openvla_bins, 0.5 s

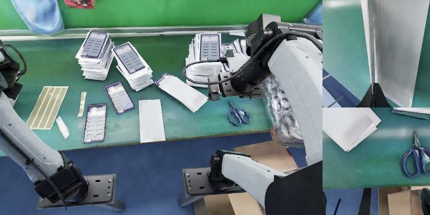R 198 -37 514, -7 29 95, 99 -8 10, 98. L -582 -28 593, -69 50 52, 71 36 60, 0. Camera 562, 4 -56 -83

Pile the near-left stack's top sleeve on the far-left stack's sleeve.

128 128 128 128 128 128 255 128 128 128 128 128 128 0
